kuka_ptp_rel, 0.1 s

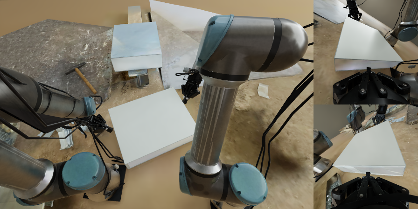R joints 84 -58 97 -80 -74 46, 425 -97 47, -68 34 -64, 69 60 -41, 0. L joints 108 -87 146 -122 -134 -86, 230 278 45, -10 -76 -64, -88 -23 41, 0. Camera -111 -8 766, 58 7 -81, 8 -100 -3

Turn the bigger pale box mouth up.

R: PTP_REL {A1 -0.02, A2 0.07, A3 0.07, A4 -0.14, A5 -0.01, A6 -0.01}
R: GRIP(0.1)
L: PTP_REL {A1 0.02, A2 0.20, A3 0.01, A4 -0.19, A5 0.01, A6 0.02}
L: GRIP(0.5)
